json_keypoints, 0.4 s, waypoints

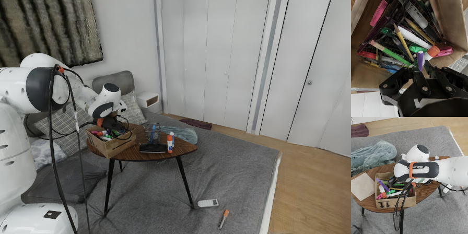R 605 305 96, 25 46 -85, -43 84 33, 24. Camera -95 -448 597, 83 37 -41, 40 -92 -1
{"arm": {"points": [575.1, 249.4, 198.3, 614.5, 286.3, 89.0, 595.7, 322.9, 103.3]}}

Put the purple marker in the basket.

{"arm": {"points": [590.3, 269.8, 171.1, 629.7, 309.3, 62.6, 609.9, 345.2, 77.2]}}
